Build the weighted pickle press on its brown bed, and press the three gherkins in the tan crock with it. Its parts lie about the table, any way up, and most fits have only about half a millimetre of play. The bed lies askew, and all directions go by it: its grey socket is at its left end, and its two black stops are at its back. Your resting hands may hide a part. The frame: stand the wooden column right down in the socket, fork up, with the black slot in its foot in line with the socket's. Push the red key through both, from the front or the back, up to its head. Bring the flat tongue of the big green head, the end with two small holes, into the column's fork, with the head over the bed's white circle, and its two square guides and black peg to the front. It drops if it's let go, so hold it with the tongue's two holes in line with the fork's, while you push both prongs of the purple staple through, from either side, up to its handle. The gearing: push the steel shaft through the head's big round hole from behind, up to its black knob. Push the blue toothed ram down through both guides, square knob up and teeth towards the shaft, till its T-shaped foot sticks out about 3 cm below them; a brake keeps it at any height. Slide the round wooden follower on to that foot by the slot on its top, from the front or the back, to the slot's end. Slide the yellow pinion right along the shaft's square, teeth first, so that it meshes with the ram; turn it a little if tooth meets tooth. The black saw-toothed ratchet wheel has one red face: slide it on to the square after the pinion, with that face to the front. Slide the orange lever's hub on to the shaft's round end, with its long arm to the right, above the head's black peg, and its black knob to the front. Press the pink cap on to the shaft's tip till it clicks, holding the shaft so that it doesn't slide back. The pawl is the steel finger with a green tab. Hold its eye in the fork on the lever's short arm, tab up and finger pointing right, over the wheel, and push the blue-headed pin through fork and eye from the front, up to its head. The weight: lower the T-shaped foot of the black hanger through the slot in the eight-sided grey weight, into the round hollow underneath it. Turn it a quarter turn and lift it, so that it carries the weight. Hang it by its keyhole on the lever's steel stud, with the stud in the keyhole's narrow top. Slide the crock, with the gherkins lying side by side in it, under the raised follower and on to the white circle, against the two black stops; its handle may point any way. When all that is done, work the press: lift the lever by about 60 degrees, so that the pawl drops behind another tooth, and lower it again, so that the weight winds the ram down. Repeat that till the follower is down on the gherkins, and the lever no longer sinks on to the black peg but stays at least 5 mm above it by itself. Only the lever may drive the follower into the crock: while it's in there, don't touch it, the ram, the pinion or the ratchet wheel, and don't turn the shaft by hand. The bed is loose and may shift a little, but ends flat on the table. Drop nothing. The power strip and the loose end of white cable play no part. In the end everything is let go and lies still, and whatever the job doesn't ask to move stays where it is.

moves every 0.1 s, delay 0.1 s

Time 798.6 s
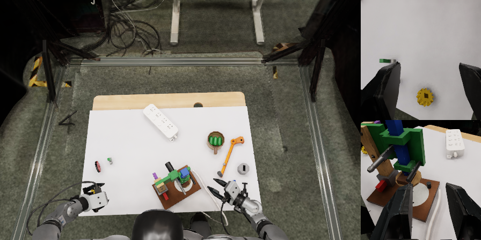C568 R532755286420527553558512581034e571709233 L425760278541580544525537410060e410685234

R541476495507491497500 L482516503503503522500
R540478492508491495500 L482518503503504522500
R540479491509491494500 L482518503503504523500
R530486495507495495500 L483519504503504522500
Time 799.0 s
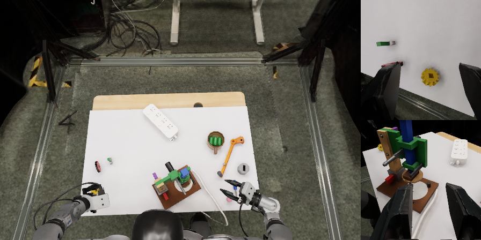C568 R542747282412523542544505590034e571706234 L419766278520588544512542410060e410686234

R520492501504500496500 L482518505503504523500
R512497503501503498500 L482519505503504523500
R510498504501503498500 L482519505504504523500
R510498504501504498500 L482519506504504523500
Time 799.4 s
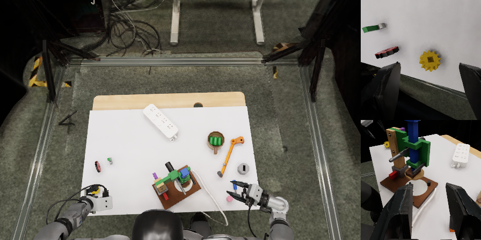C568 R544745281411523540541501591034e571706234 L413773278499590544498544410060e409691235

R509499504500504497500 L482518504503504521500
R509499505500504498500 L485513503502503516500
R509499504500503497500 L489510505502503511500
R508500504500503498500 L492510506501502507500
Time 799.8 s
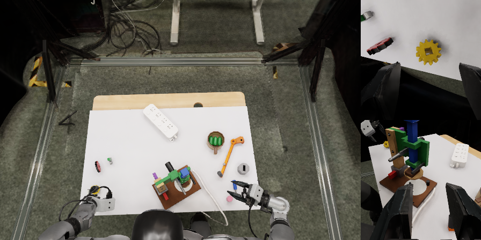C568 R545745281411523540541501591034e572706234 L409779279484588545487544411060e409698236

R508499504500503498500 L495510506501502505500
R509500504500503498500 L496508507501502504500e501514497
R508500504500503498500 L497506506501502503500e501512497
R509499504500503498500 L498503511503502503500
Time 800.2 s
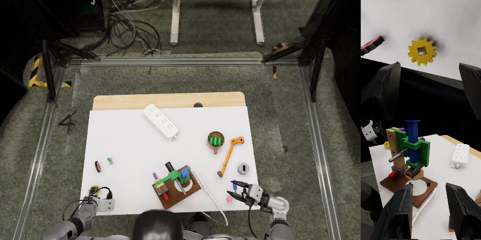C568 R545745281411523540541501591034e571706234 L407784277481588543485541410060e409702236

R509499504500504498500 L498501514504502503500
R509499504500504498500 L498504509503502503500
R509499505500504498500 L499503507502502502500
R509499504500504497500 L500501505
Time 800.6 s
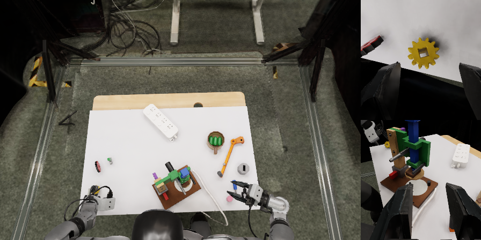C568 R545745281411523539541501591034e571706234 L406785280479587545483542411060e409705236

R509499504500504497500 L502500505
R509499504500503497500 L503499504
R508500503500503498500 L503499504
R508500503500503498500 L503499504
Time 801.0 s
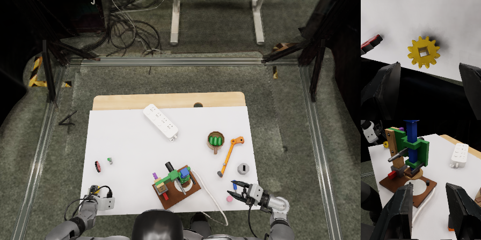C568 R545745282411523540541501591034e571706234 L405785280478587545483542411060e410706236

R508500504500503498500 L502499504
R508500504500503498500 L502499504
R508499504500503498500 L502499504
R509500503500503498500 L503499504
R509500503500503498500 L503499504
R509500504500503498500 L503499504
R509499505500504498500 L502499504
R509499505501504498500 L502499504
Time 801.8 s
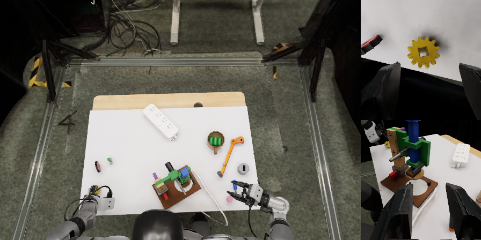C568 R545745281411523539541501591034e571706234 L405785280478586545483542411060e410706236

R509499505501504498500 L502499503
R509499504500504498500 L502499503
R509499504500504498500 L501499503
R509499504500504497500 L501499503
R509499504500504497500 L502499503
R509499504500503497500 L502499502
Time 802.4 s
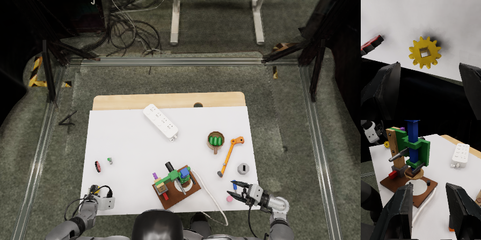C568 R545745281411523540542501591034e571706234 L405785281478586546483543411060e410706236

R508499503500503498500 L502499502
R508500503500503498500 L501499502
R508500504500503498500 L501499502
R509500504500503498500 L501499503
R508499503500503498500 L501499502
R509499504500503497500 L501499502
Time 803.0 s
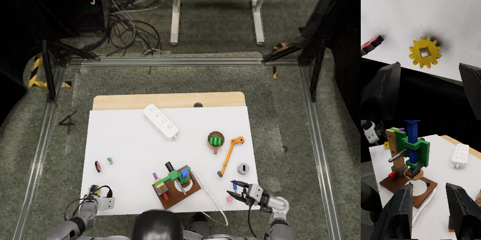C568 R545745281411523540541501591034e571706234 L405785281478586546483543411060e410706236

R509499504500504497500 L502499502
R509500504500503497500 L501499502
R509500504500503498500 L501499502
R508500503500503498500 L501499502
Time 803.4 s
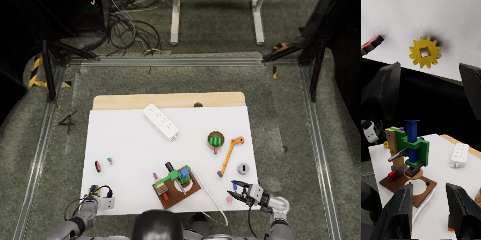C568 R545745282411523540541501591034e571706234 L405785281478586546483543411060e410706236

R508500503500503498500 L501501504
R509499504500504498500 L501504505
R509499504500503497500 L501506506502501499500
R509499504500503497500 L500507505
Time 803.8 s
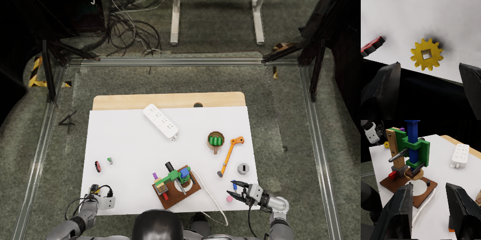C568 R545745281411523540541501591034e571706234 L406786281479586546482543412060e410707236

R509499503500503497500 L500506506
R509500503500503498500 L499506506
R509500503500503498500 L499506506
R509500504500504498500 L500505504
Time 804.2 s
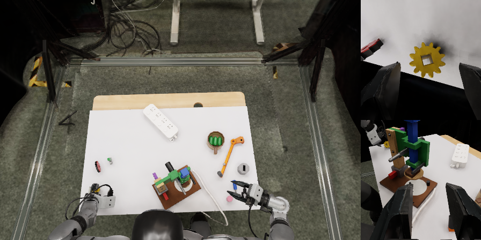C568 R544745281411523539541501591034e571706234 L405788283479586547483544412060e410709237

R509499505500504497500 L500505504
R509499505500504497500 L500505505
R509499504500503497500 L500506506
R508500503500503498500 L499506506
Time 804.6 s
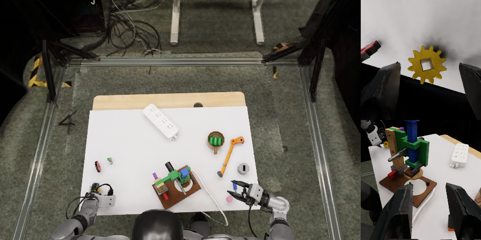C568 R545745282411523540541501591034e571706234 L405790284479586547483544412060e411711238

R508500503500503498500 L499504504
R508500503500503498500 L500502503
R508499503500503498500 L502502501
R508499503500503498500 L503502500499501500460
